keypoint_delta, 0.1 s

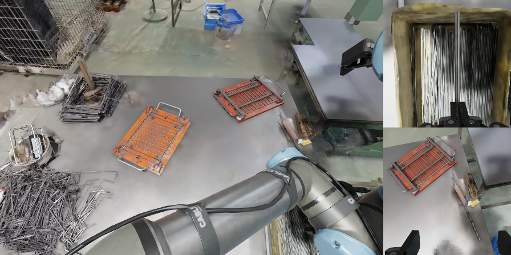R 394 283 362, 11 88 46, 97 0 -24, 88. L 363 643 95, 1 100 3, 100 0 -8, 5. Camera 768, 0 80 60, 100 0 0

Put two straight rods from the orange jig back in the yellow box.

R500500500500500500500500499 L504554497495501501504500501
